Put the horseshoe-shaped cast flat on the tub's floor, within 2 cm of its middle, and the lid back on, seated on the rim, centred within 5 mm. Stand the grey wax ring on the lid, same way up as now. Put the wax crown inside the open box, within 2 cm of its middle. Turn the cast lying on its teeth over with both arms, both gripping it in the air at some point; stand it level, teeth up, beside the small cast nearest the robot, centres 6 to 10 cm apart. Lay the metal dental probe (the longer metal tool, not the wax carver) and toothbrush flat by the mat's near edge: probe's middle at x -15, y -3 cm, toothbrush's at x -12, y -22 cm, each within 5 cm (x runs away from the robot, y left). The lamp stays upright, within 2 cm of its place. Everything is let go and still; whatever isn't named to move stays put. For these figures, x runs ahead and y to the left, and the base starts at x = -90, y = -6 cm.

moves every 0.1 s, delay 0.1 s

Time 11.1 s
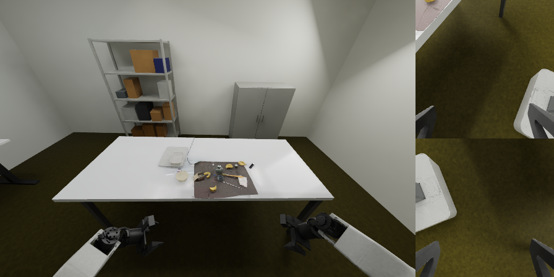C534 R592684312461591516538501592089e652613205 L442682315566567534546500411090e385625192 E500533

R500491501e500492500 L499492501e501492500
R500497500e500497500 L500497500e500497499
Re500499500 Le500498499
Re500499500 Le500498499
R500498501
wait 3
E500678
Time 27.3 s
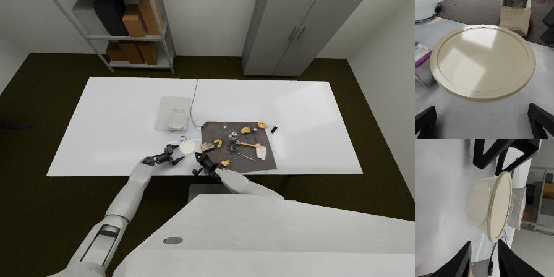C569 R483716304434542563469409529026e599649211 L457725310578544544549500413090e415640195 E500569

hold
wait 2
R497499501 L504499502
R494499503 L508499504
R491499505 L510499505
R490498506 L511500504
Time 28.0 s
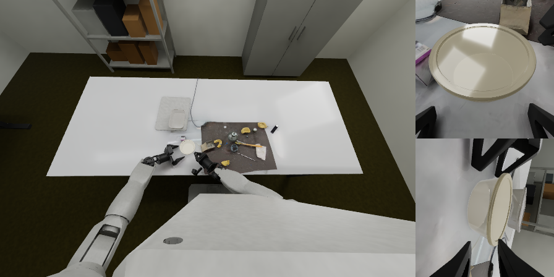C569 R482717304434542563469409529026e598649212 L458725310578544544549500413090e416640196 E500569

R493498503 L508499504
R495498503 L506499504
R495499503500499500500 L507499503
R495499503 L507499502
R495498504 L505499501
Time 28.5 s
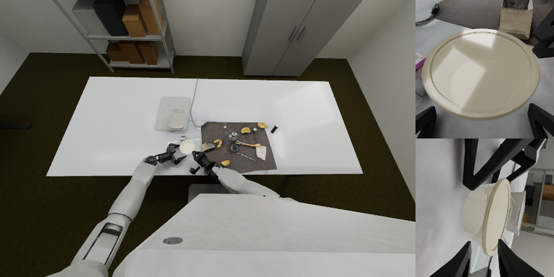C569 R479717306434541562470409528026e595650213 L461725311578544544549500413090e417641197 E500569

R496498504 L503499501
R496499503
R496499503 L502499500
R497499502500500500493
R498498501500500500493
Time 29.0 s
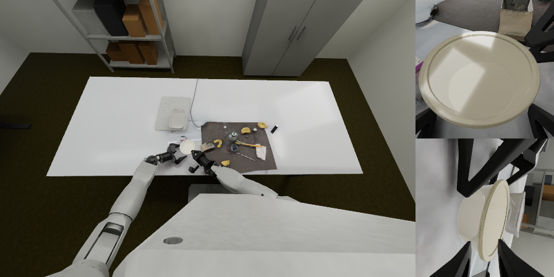C569 R477717307434541562470409528025e594650215 L462725311578544544549500413090e417641197 E500569

R499498500500500500487
R500498500500500500488
R500498500500500500491
R500499500500500500495
R500499501500500500495
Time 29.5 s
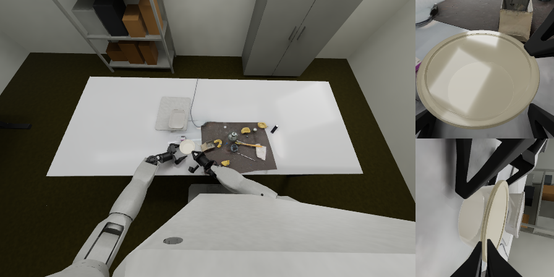C569 R477717308434541562470409528005e593650215 L462725311578544544549500413090e418641197 E500569

hold
hold
R500498500500500500514
R500499500500500500496
R500499500500500500494
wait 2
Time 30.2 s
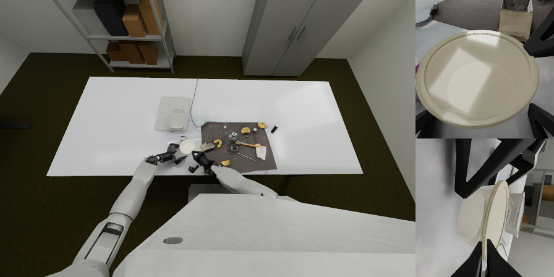C569 R477717308434541562470409528005e593650215 L462725311578544544549500413090e418641197 E500569

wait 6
R500499500500500500516
R500499500500500500516
R500499500499500500512
R500498500
R500498500
hold
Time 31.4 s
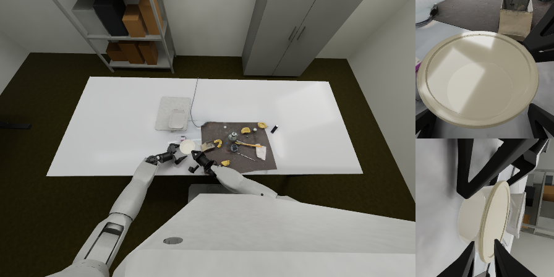C569 R477717308434542562469409528019e593650215 L462725311578544544549500413090e418641197 E500569

hold
R499499501
R498500502
R498499502
R499498501
R500499500500500500493
R500499500500500500493
R500499500500500500490
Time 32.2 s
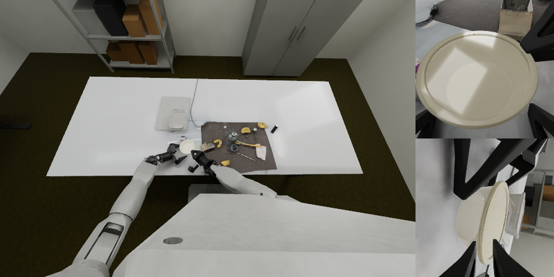C569 R477717308433542562470409528014e593650215 L462725311578544544549500413090e418641197 E500569

R500499500500500500492
R500499500500500500495
R500499500500500500495
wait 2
R500499500500500500514
R500499500500500500496
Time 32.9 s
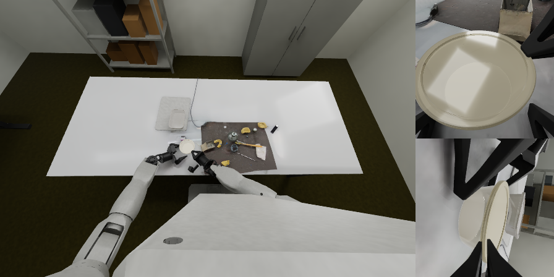C569 R477717308433541562470409528006e593650215 L462725311578544544549500413090e418641197 E500569

R500498500500500500494
R499498500500500500495
R499498500
R500498500
R500498500500500500514
R500498500500500500496
R500499500500500500494
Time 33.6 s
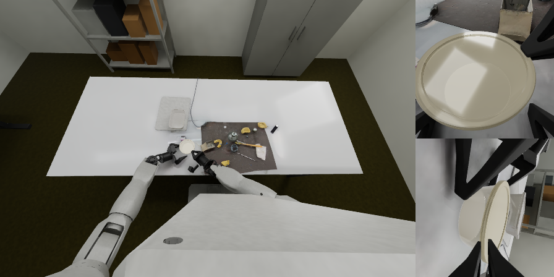C569 R477717308434542562469409528006e593650215 L462725311578544544549500413090e418641197 E500569

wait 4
L501499503
L502499506
L504498508
L504498508
L505498506
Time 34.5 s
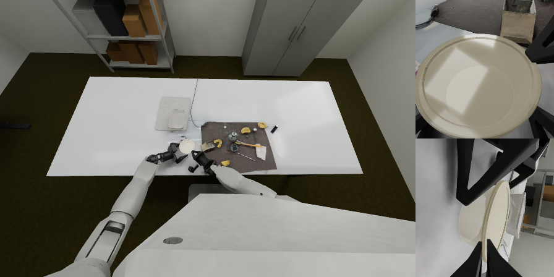C569 R477717308434542562469409528005e593650215 L463725313579544544549500413090e418642198 E500569

L505499505
L506499504
L506499505
L504499504500500500476
L502498502501500500476
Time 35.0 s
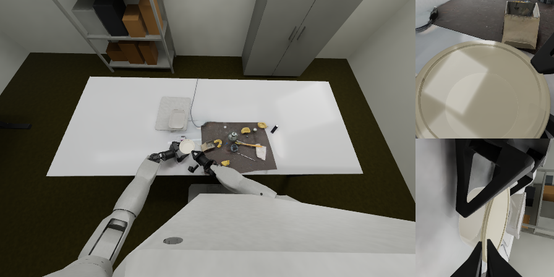C569 R477717308434542562469409528005e593650215 L465725315578544544549500413087e420643200 E500569

L501498500500500500482
L501499500500501500482
L501499500500501500482
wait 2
R499497499
R498495499
R498494500
R497492500
R498490500
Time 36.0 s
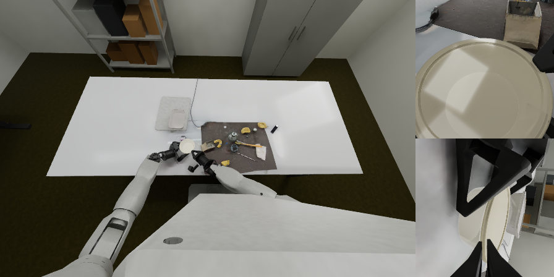C569 R477717309434542562469409529005e593650216 L465726316578544544549500413084e420643200 E500569

R498490499
R502491500
R504490501
R504490501
R505496501
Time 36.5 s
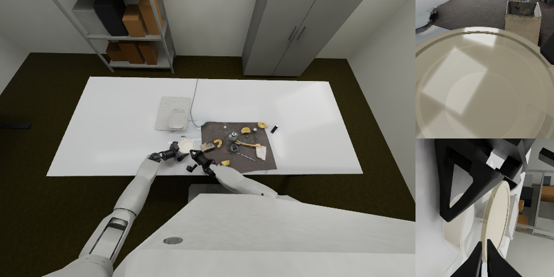C569 R475712308433541562470409528005e594650216 L466726316579544544548500413084e420643200 E500569

R505500502
R504500502
R504500502
R503500501
R502500501
hold
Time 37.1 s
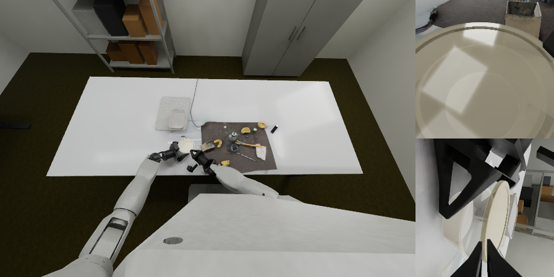C569 R475711308433541562470409528005e594650216 L466726316579544544548500413084e420643200 E500569

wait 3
R500498500
hold
R501496500500500500506 L500499500500500500514
R501493499 L500499500500500500507
R506492493 L500499500500499499506
R512494487
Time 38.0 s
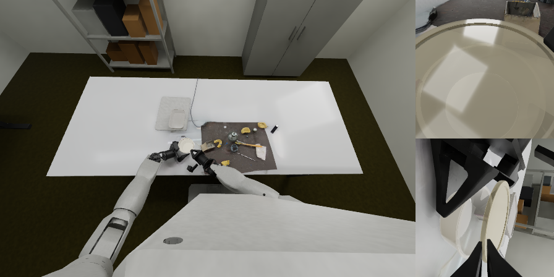C569 R476710308433541562470409528005e596649215 L466726315579544543548500412089e420643200 E500569

R521499479 L491498495
R527502473 L480497490
R520501479 L480497490
R520501479 L483497490500500502500
R523499477 L488494492
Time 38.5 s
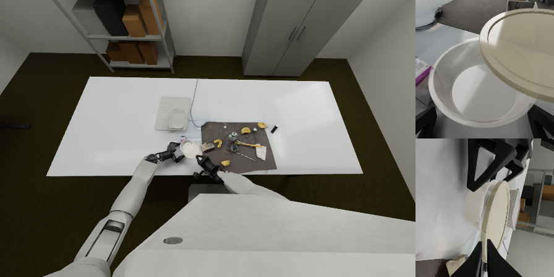C569 R486711298434543562469410529005e605647208 L461725313578544544549500413089e417641198 E500569

R517496482 L492494494
R519502480 L494482496497500504500
R519501480 L495468498495501508500
R519498480 L496462500496501509500
R512500487 L504470503495501513495
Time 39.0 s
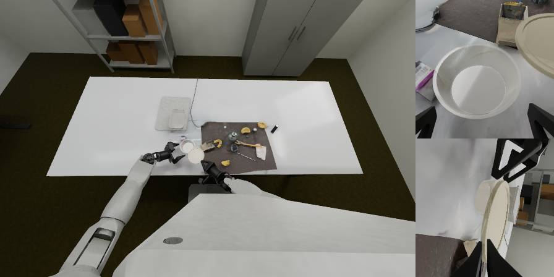C569 R494710289433541562470409529005e613643202 L459716311576551541548499412089e412638194 E500569

R504499495 L516474505493501515495
R499497500 L530482507492502515492
R498495502 L536489509493502514492
R498496502 L524493512496501510492
R499497501 L523491515497501510492
